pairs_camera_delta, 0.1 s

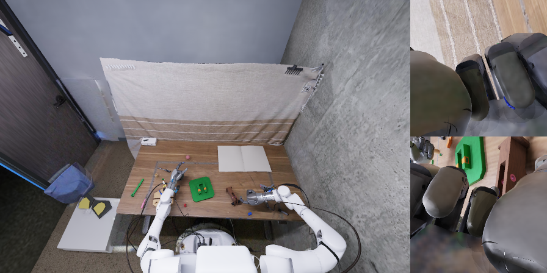R 297 432 1225, -33 -2 94, 92 -22 32, 56, tips -18 -134 239, -18 -198 239, 4 -138 136, 28 -137 128, 36 -151 114. L -151 249 1325, 90 -40 16, -29 -28 91, 95, tips -67 117 222, -70 226 219, -24 140 124, -1 144 121, 16 150 113. Camera 1317, 1 -67 -74

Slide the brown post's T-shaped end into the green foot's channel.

R: position x=-8 y=+4 z=+3 rotation rx=-0.6 ry=+0.2 rz=-0.1 grip=-7 thumb thumb_x=+0 thumb_y=-1 thumb_z=+0 index index_x=+1 index_y=+1 index_z=+0
